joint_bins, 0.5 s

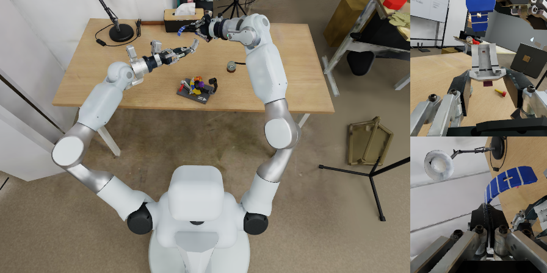R joints -101 -77 82 36 -106 -28 54, 669 52 316, 48 82 -31, -29 -19 -94, 3. L joints 105 46 -86 -75 -138 22 34, 641 56 231, 48 -88 0, -82 -45 34, 38. Camera -131 -18 877, 48 -1 -88, 0 -100 1

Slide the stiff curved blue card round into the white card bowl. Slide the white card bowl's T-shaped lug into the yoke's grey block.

129 131 128 136 125 129 123 0 128 128 129 128 127 127 128 68
